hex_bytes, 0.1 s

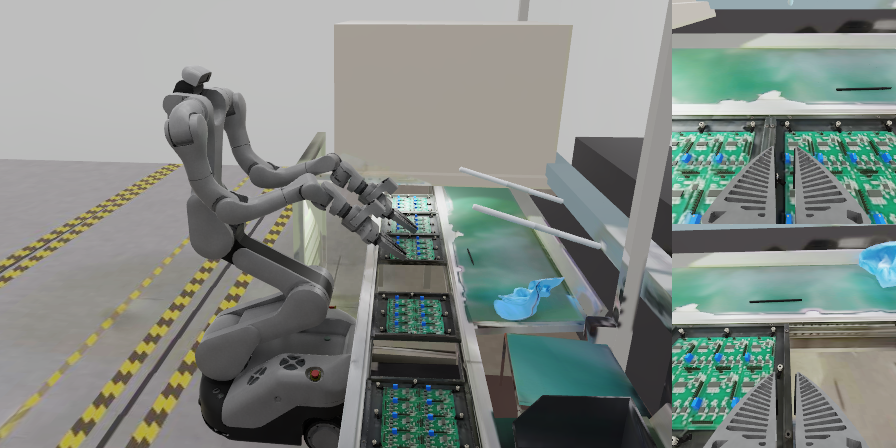R 227 795 1872, 79 61 -8, -10 0 -99, 23. L 291 781 2092, 78 61 -8, -11 1 -99, 23. Base. Camera 809, 0 34 94, 100 0 0

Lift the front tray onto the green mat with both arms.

7FC82081B7F48057F7CE480480081A800800800D00800800800
